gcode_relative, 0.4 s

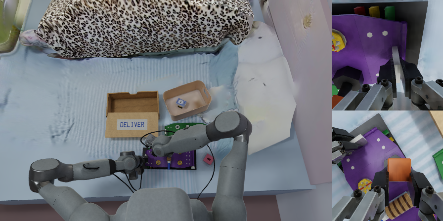R 389 34 102, 19 10 -98, 80 -59 10, 24. L 360 100 33, 32 -25 -91, 5 97 -25, 7. Camera 55 -22 1418, 40 -1 -91, -3 -100 -1

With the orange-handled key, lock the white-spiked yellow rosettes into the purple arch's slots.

T1 G91 G1 X0.7 Y1.5 Z14.2 A0.3 B-0.5 C0.1 S0.0
T2 G91 G1 X0.1 Y-0.1 Z0.2 A0.0 B0.0 C0.0 S0.0
